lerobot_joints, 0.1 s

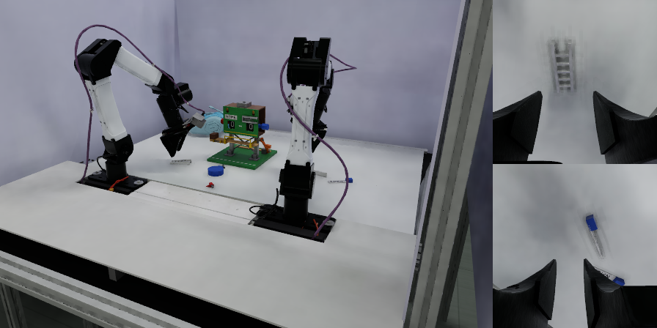R joints 8 101 78 -59 -18 -45, 323 -229 97, 9 32 -94, 82 -56 -11, 30. L joints -15 78 46 -47 18 57, 221 223 52, 10 -35 -93, -96 -29 0, 58. Camera -878 -591 513, 84 41 -36, 44 -90 0
{"right_j1.pos": 8.1, "right_j2.pos": 100.6, "right_j3.pos": 78.3, "right_j4.pos": -58.9, "right_j5.pos": -17.6, "right_j6.pos": -45.2, "right_grip.pos": 31, "left_j1.pos": -14.6, "left_j2.pos": 77.8, "left_j3.pos": 46.3, "left_j4.pos": -47.0, "left_j5.pos": 18.2, "left_j6.pos": 56.8, "left_grip.pos": 61}

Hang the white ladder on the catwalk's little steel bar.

{"right_j1.pos": 10.3, "right_j2.pos": 106.5, "right_j3.pos": 86.1, "right_j4.pos": -67.1, "right_j5.pos": -3.1, "right_j6.pos": -62.2, "right_grip.pos": 31, "left_j1.pos": -14.5, "left_j2.pos": 78.0, "left_j3.pos": 46.6, "left_j4.pos": -47.3, "left_j5.pos": 18.4, "left_j6.pos": 56.9, "left_grip.pos": 60}
